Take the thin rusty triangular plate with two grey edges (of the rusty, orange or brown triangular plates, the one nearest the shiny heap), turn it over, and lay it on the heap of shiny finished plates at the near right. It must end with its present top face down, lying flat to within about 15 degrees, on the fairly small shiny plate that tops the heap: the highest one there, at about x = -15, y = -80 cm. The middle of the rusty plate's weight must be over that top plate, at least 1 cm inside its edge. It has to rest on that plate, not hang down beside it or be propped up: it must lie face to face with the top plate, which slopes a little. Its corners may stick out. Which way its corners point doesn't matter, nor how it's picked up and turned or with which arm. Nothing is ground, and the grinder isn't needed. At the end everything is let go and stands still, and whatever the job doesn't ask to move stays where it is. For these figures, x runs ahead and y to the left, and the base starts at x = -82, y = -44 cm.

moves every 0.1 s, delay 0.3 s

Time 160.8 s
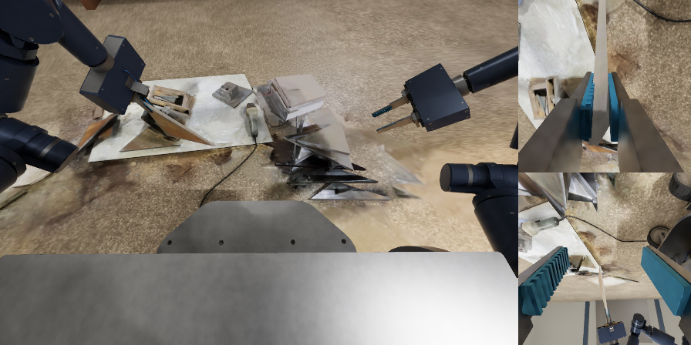C564 R592602343436577505492500400058e643586286 L414599355501598522480521404009e371566306 E500565

B503480489
B503480489
B503480489
B502480489
B502480489
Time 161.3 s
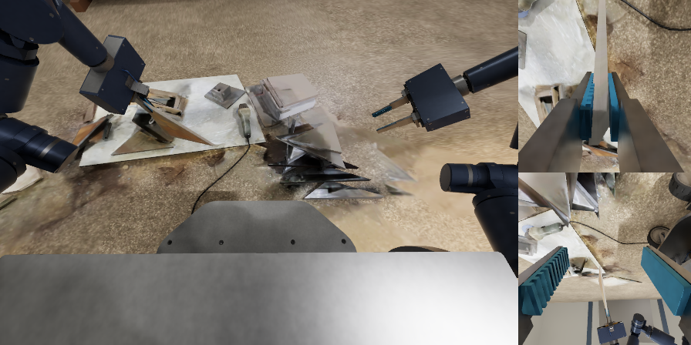C563 R596601346436577505492500400058e647585290 L418598358501598522481521404009e375565308 E500565

B502480489
B502479489
B502479489
B502479489
B501479489
